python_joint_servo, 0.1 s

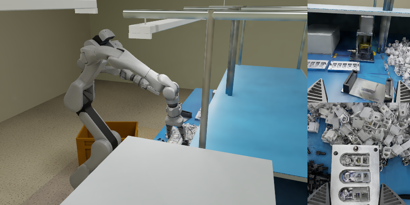R joints 57 -31 -150 -61 62 -2 54, 613 -248 90, 5 24 -97, 100 -5 4, 83. L joints 127 -15 -6 -163 2 16 -17, 337 260 199, 93 0 -36, 1 -100 2, 119. Camera 993 -1658 848, -33 88 -34, 94 35 0
right.servo_j([0.995, -0.540, -2.621, -1.056, 1.082, -0.031, 0.938])
right.gripper.move(0.083)
left.servo_j([2.219, -0.267, -0.106, -2.843, 0.037, 0.275, -0.296])
left.gripper.move(0.119)

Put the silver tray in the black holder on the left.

right.servo_j([1.112, -0.568, -2.636, -1.276, 1.108, -0.136, 0.838])
right.gripper.move(0.062)
